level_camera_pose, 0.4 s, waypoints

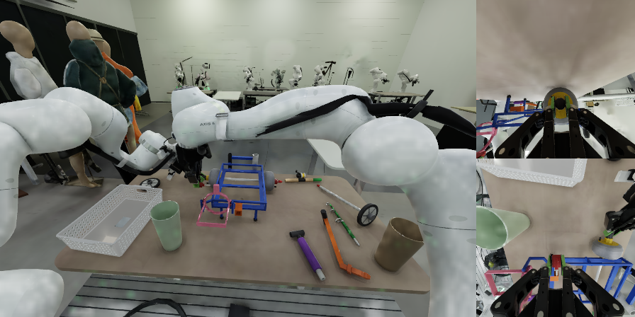R -152 403 552, -1 100 4, 2 -4 100, 19. L -176 522 761, 76 65 -5, 6 1 100, 23. Camera 571, 1 47 88, 100 -1 0
R462601388499600504502496600019 L456631440576565495506501600023

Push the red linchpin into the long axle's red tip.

R478580385485598512489487599000 L456632440575566494506501600000
